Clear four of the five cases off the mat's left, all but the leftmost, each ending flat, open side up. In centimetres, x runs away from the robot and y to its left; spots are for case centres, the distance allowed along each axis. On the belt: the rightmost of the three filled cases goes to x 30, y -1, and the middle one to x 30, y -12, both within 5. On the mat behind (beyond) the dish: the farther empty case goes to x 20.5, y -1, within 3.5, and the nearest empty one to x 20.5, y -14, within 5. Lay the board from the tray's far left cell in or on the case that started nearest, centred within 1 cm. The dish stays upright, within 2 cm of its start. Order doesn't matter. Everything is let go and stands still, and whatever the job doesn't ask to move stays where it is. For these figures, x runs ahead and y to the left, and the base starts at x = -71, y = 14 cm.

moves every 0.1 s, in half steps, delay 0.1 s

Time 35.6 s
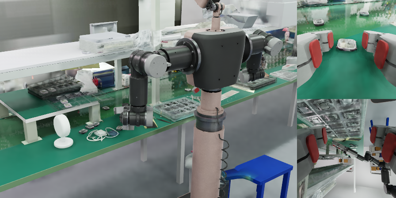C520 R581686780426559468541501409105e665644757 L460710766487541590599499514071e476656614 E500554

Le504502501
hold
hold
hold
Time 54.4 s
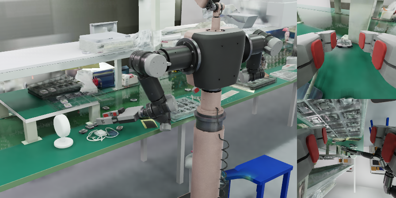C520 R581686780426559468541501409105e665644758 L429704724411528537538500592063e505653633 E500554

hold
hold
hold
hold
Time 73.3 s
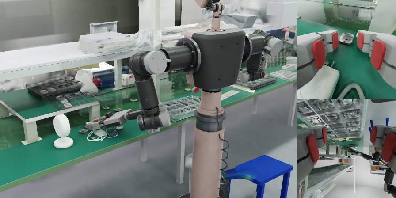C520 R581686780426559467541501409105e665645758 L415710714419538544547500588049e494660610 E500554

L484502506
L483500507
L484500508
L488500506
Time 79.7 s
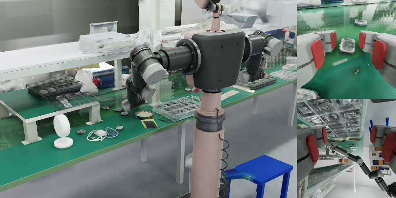C520 R581687780426559467541500409105e665645758 L468711797479542588597500523058e481629661 E500554

hold
hold
hold
hold
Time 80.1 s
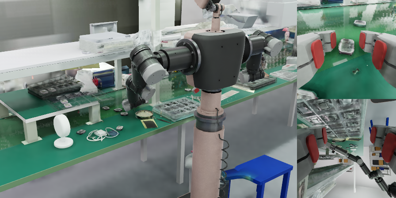C520 R581687780426559467541500409105e665645758 L469710798479542588597500523058e481629661 E500554

hold
hold
hold
hold
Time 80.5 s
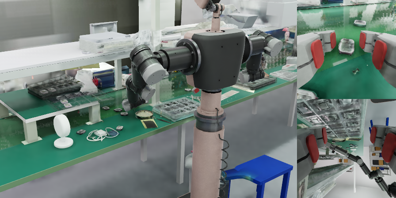C520 R581687780426559467541500409105e665645758 L469710797479542588597500523059e481629661 E500554

hold
L500500500500500500505
hold
hold
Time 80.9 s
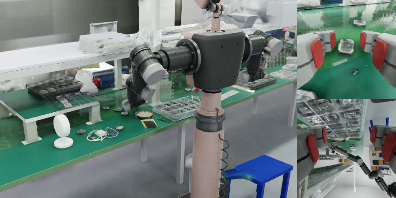C520 R581687780426559467541500409105e665645758 L469710798479542588597500523061e481629661 E500554

hold
hold
hold
hold
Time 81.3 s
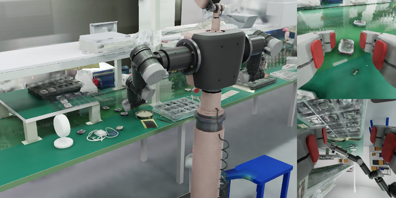C520 R581687780426559467541500409105e665645758 L469710798479542588597500523063e481629661 E500554

hold
hold
hold
hold
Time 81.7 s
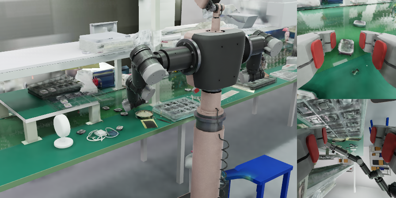C520 R581687780426559467541500409105e665645758 L469710798479542588597500523063e481629661 E500554

hold
hold
hold
hold
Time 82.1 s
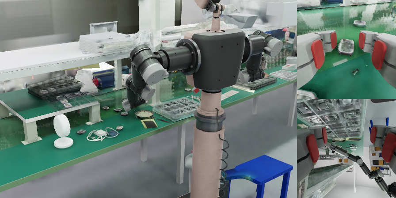C520 R581687780426559467541500409105e665645758 L469710798479542588597500523062e481629661 E500554

hold
hold
hold
hold
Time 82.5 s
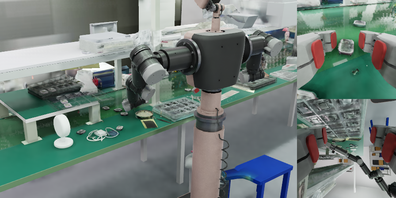C520 R581687780426559467541500409105e665645758 L469710798479542588597500523061e481629661 E500554

hold
hold
hold
hold
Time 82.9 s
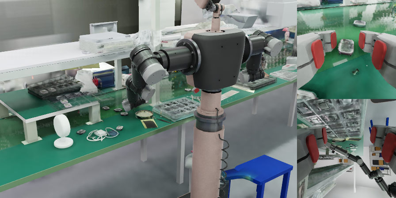C520 R581687780426559467541500409105e665645758 L469710798479542588597500523058e481629661 E500554

hold
hold
hold
hold
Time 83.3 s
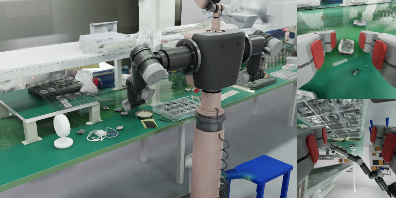C520 R581687780426559467541500409105e665645758 L469710798479542588597500523058e481629661 E500554

hold
hold
hold
hold
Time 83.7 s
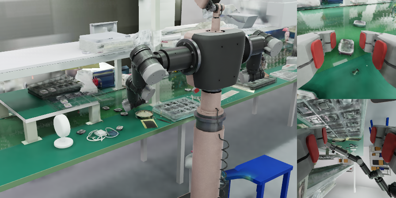C520 R581687780426559467541500409105e665645758 L469710798479542588597500523058e481629661 E500554

hold
hold
hold
hold
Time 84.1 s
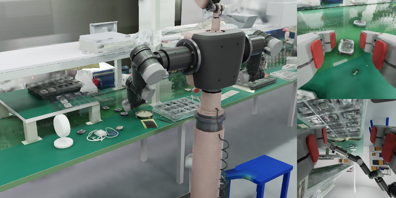C520 R581687780426559467541500409105e665645758 L469710798479542588597500523060e481629661 E500554

hold
L500500500500500500505
hold
hold
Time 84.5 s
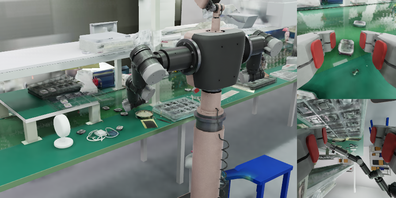C520 R581687780426559467541500409105e665645758 L469710798479542588597500523062e480629661 E500554

hold
hold
hold
hold
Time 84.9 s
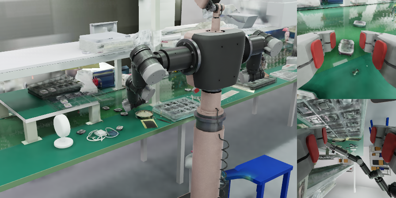C520 R581687780426559467541500409105e665645758 L469710798479542588597500523063e480629661 E500554

hold
hold
hold
hold
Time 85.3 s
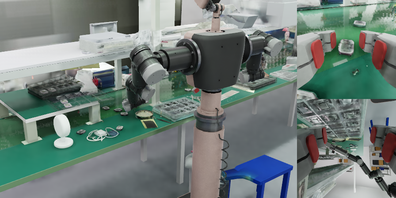C520 R581687780426559467541500409105e665645758 L469710798479542588597500523063e480629661 E500554

hold
hold
hold
L500502500500500500505
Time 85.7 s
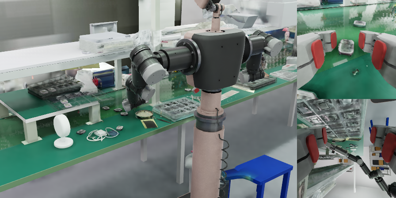C520 R581687780426559467541501409105e665645758 L469710798479542588597500523063e480629661 E500554

hold
hold
hold
hold
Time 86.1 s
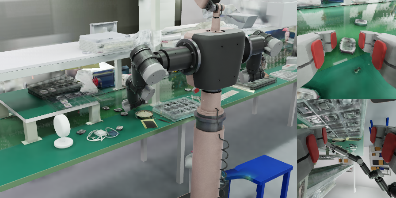C520 R581687780426559467541501409105e665645758 L468711797479542588597500523063e481629661 E500554

hold
hold
hold
hold
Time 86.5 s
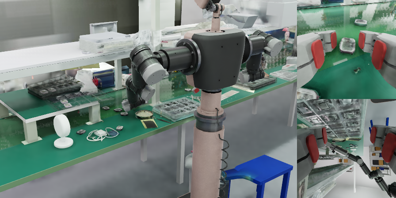C520 R581687780426559467541501409105e665645758 L468711797479542588597500523061e481629661 E500554

hold
hold
hold
hold
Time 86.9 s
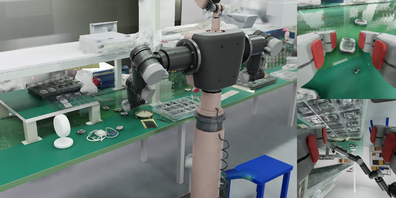C520 R581687780426559467541501409105e665645758 L468711797479542588597500523059e481629661 E500554

hold
hold
hold
hold
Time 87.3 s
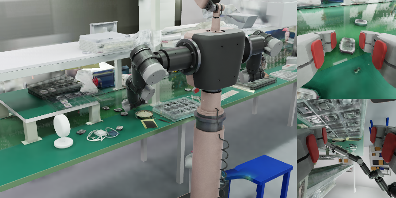C520 R581687780426559467541501409105e665645758 L468711797479542588597500523058e481629661 E500554

hold
hold
hold
hold
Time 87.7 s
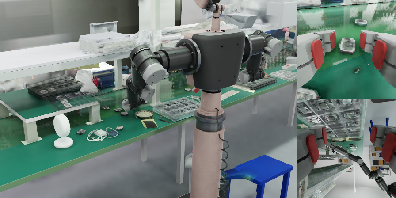C520 R581687780426559467541501409105e665645758 L468711797479542588597500523059e481629661 E500554

hold
hold
hold
hold
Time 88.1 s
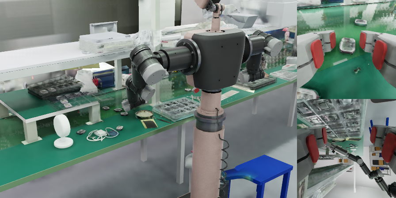C520 R581687780426559467541501409105e665645758 L468711797479542588597500523062e481629661 E500554

hold
hold
hold
hold
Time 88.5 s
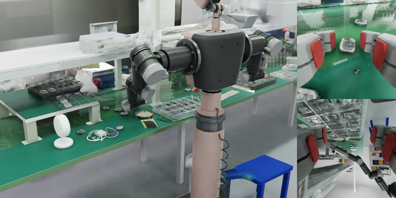C520 R581687780426559467541501409105e665645758 L468711797479542588597500523062e481629661 E500554

hold
hold
L500500500500500500505
hold
